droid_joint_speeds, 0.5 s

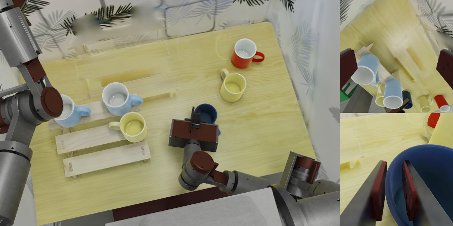R joints 112 -95 -150 -92 -40 94 73, 395 -124 87, 79 -28 -54, -34 -94 0, 14. L joints -159 -104 -111 61 -151 125 -43, 615 338 415, 0 -2 -100, 82 -57 1, 81. Camera 70 37 1311, 27 -6 -96, -21 -98 0

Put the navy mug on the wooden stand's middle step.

[0.01, 0.02, 0.03, -0.15, 0.02, 0.04, -0.14, 1.00, 0.00, 0.00, 0.00, 0.00, 0.00, 0.00, 0.00, 0.02]
